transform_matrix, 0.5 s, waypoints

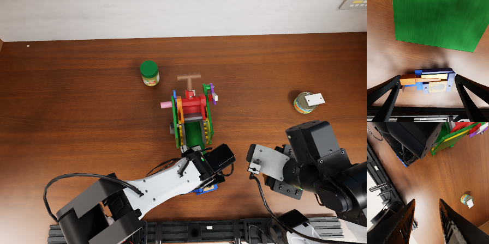R 159 -181 224, 28 15 -95, 91 -36 21, 45. L 158 -19 23, 2 -8 -100, 26 -96 8, 96. Camera 67 31 785, 36 0 -93, -2 -100 -1
right matrix: 0.306 0.909 0.284 0.159 0.921 -0.358 0.154 -0.181 0.242 0.214 -0.946 0.224; gripper: 0.045
left matrix: 0.966 0.257 0.022 0.158 0.257 -0.963 -0.082 -0.019 0.000 0.085 -0.996 0.023; gripper: 0.096

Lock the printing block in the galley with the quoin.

right matrix: 0.307 0.908 0.284 0.159 0.921 -0.359 0.154 -0.181 0.242 0.214 -0.946 0.224; gripper: 0.046
left matrix: 0.968 0.249 0.008 0.153 0.249 -0.966 -0.067 -0.014 -0.009 0.067 -0.998 0.018; gripper: 0.066
